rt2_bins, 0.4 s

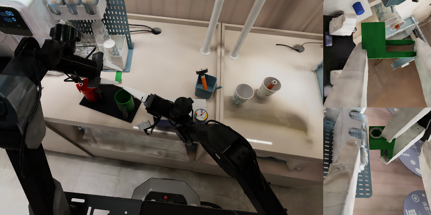R 400 177 221, 30 92 25, -44 -10 89, 46. L 430 213 247, 27 -71 -66, 91 -4 41, 39. Camera 69 30 762, 45 4 -89, 10 -100 0

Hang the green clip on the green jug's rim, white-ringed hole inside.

0 136 141 137 128 129 128 136 128 128 128 128 128 128 255
